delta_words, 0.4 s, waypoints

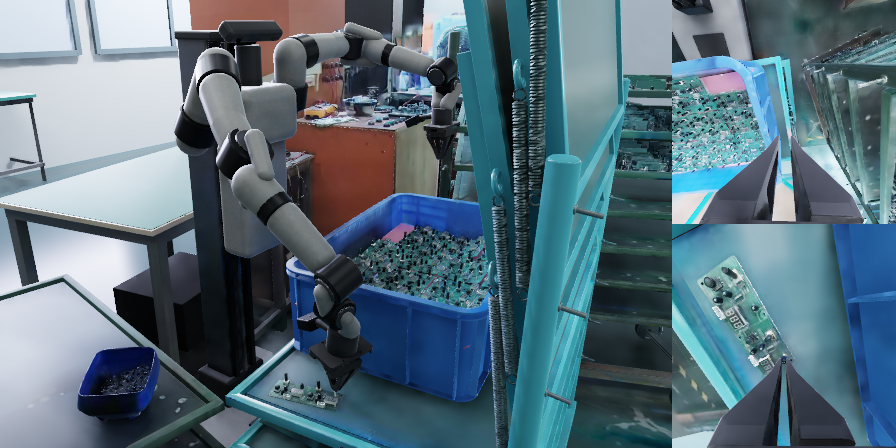R 1 636 864, -10 99 13, 76 -1 65, 5. L 299 353 1542, 3 100 2, 62 -4 78, 14. Camera 666, 0 34 94, 100 0 0

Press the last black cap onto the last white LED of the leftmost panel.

R right 2 down 4 near 2 tipaway 0 close 5 L right 0
